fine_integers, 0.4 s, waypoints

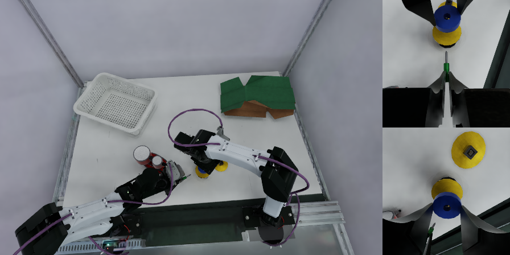R 205 -63 89, 22 -26 -94, -70 -71 3, 49. L 157 38 78, 39 -82 -42, -91 -43 0, 9. Camera -85 13 959, 48 -3 -88, -6 -100 0
20467,-6282,8917,27263,-11108,4567,4945,15721,3770,7846,18977,-12032,12128,905

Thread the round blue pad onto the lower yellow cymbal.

20549,-6308,6505,27368,-11195,4647,689,15734,3764,7848,18967,-12053,12142,0
